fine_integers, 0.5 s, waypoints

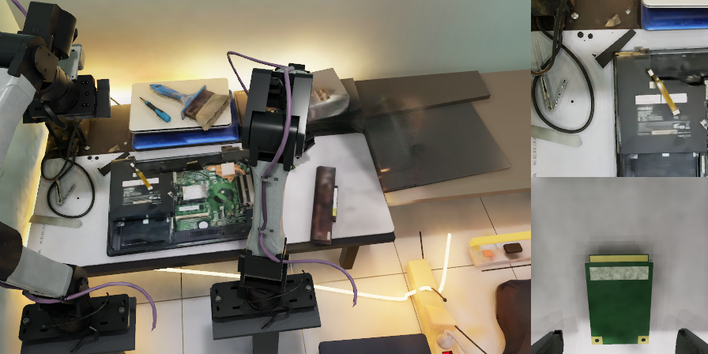R 324 -275 30, 1 -1 -100, 45 -90 1, 50. L 273 121 297, 45 0 -89, -1 -100 -1, 90. Camera -380 -131 952, 58 -8 -81, -12 -99 0
32443,-27543,2996,30492,7173,135,4956,27274,12125,29694,-30534,215,-7196,8960

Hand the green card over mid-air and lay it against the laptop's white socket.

32544,-27498,1466,30571,7234,-46,5038,27275,12135,29702,-30529,215,-7198,8960
